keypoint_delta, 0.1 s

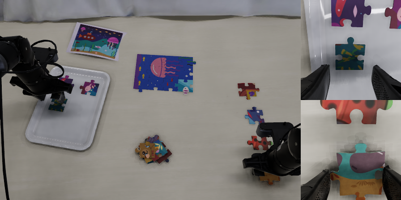R 307 734 183, 1 100 2, 100 -1 1, 60. L -280 697 380, 7 100 3, 98 -6 -18, 53. Camera 754, 0 88 47, 100 0 0

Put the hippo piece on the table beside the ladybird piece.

R500506497506501497497500497 L500500500496501501505500499
